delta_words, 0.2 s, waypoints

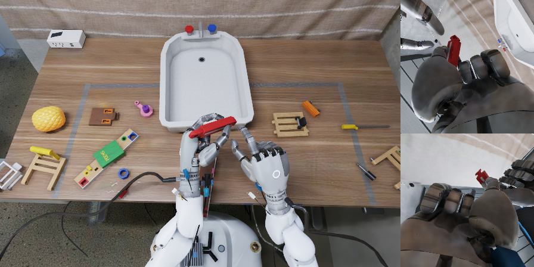R 92 608 304, -43 10 90, -26 94 -23, 42, tips -52 -136 235, -49 -187 235, -20 -142 134, 1 -143 131, 21 -149 123. L 57 598 337, 84 -9 53, -53 -10 84, 17, tips -62 152 217, -63 179 218, -32 149 122, -11 151 120, 9 156 112. Camera 845, -1 89 46, 100 1 0

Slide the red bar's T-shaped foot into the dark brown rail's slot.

R left 2 down 8 near 3 tipnear 2 ccw 3 tipright 5 open 7t500501500i500499500 L left 21 down 8 near 10 tipnear 1 cw 2 tipleft 4 close 17t500500500i500500500
